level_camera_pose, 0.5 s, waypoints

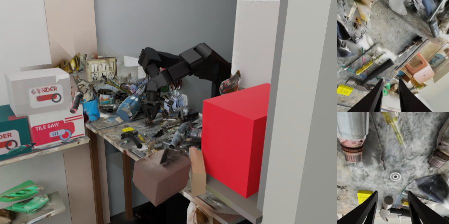R -103 659 1726, -7 99 -11, 75 -2 -66, 47. L -85 577 1489, -9 98 -15, -20 -16 -97, 23. Camera 740, 0 34 94, 100 0 0
R474665681493599489575498434047 L479644622491598485480484403023

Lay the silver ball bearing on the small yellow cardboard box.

R474671679492599489575499434046 L488632631491600501543504410022
